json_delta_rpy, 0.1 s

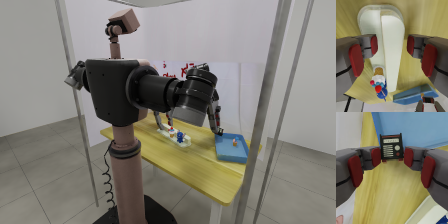R 557 -246 91, 26 -13 -96, -95 -20 -24, 45. L 450 105 32, 1 -35 -94, 97 -23 10, 66. Camera -414 -637 572, 72 61 -34, 64 -76 0

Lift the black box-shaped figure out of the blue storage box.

{"right": {"position": {"x": -0.3, "y": 12.9, "z": 5.9}, "rotation": {"roll": 6.5, "pitch": 1.6, "yaw": -7.4}}, "left": {"position": {"x": -0.5, "y": 4.7, "z": 10.4}}}
